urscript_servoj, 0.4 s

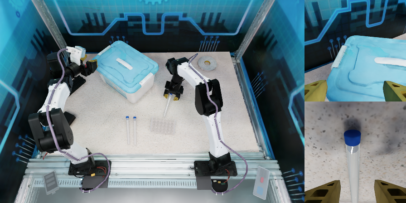R joints 23 137 117 -77 -13 37, 384 -104 40, -20 16 -97, -27 -96 -11, 35. L joints 14 90 66 3 42 14, 467 310 269, 84 -47 -27, -49 -87 0, 59. Camera -169 0 953, 50 0 -87, 0 -100 0
servoj([0.3934, 2.3867, 2.0359, -1.3466, -0.2203, 0.6519]) # right
rq_move(160) # right
servoj([0.2519, 1.5789, 1.1499, 0.0570, 0.7360, 0.2467]) # left
rq_move(92) # left

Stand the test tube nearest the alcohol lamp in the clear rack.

servoj([0.4078, 2.3760, 1.9461, -1.2257, -0.2189, 0.6794]) # right
rq_move(162) # right
